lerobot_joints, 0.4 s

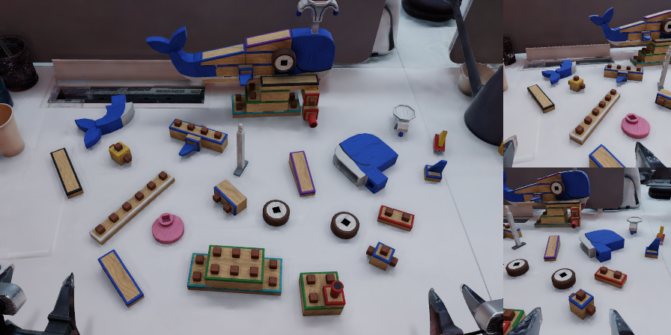R joints -1 8 -1 3 -12 1, 251 -270 150, 97 19 -12, 19 -98 -5, 44. L joints -9 10 4 4 -5 3, 255 275 176, 99 -8 -9, -8 -100 -4, 78. Camera 6 2 707, 64 0 -77, 1 -100 1
{"right_j1.pos": -1.5, "right_j2.pos": 8.2, "right_j3.pos": -0.5, "right_j4.pos": 3.5, "right_j5.pos": -11.6, "right_j6.pos": 1.2, "right_grip.pos": 50, "left_j1.pos": -9.3, "left_j2.pos": 10.0, "left_j3.pos": 4.1, "left_j4.pos": 3.6, "left_j5.pos": -5.4, "left_j6.pos": 2.9, "left_grip.pos": 88}

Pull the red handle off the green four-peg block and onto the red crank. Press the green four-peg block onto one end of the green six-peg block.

{"right_j1.pos": -3.9, "right_j2.pos": 22.2, "right_j3.pos": 2.2, "right_j4.pos": 13.8, "right_j5.pos": -26.6, "right_j6.pos": -3.1, "right_grip.pos": 33, "left_j1.pos": -24.0, "left_j2.pos": 24.4, "left_j3.pos": 13.2, "left_j4.pos": 4.4, "left_j5.pos": -10.7, "left_j6.pos": 5.9, "left_grip.pos": 87}
